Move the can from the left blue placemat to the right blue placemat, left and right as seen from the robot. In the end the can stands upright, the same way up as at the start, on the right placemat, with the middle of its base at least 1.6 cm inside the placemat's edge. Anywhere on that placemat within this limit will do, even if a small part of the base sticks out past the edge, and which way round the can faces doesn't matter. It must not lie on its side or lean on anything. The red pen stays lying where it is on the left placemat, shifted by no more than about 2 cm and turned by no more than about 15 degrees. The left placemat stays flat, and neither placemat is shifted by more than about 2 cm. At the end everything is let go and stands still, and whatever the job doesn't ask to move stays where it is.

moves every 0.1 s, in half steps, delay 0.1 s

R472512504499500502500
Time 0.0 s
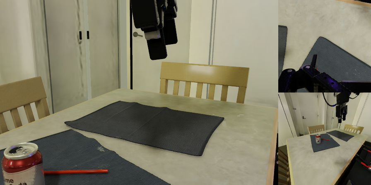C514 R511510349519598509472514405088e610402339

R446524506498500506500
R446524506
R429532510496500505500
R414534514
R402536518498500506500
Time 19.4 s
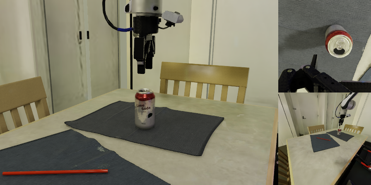C514 R504536454500600500472500404088e583417379

hold
hold
hold
hold
hold
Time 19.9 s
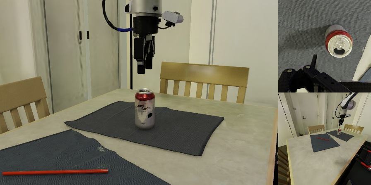C514 R504536454499600500472500404088e583417379

hold
hold
hold
hold
hold
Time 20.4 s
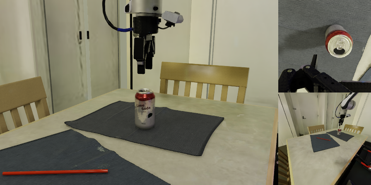C514 R504536454499600500472500404088e583417379

hold
hold
hold
hold
hold
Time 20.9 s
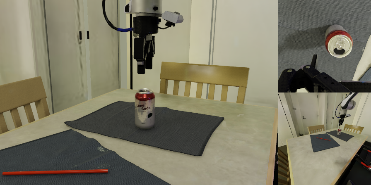C514 R504536454499600500472500404088e583417379

done
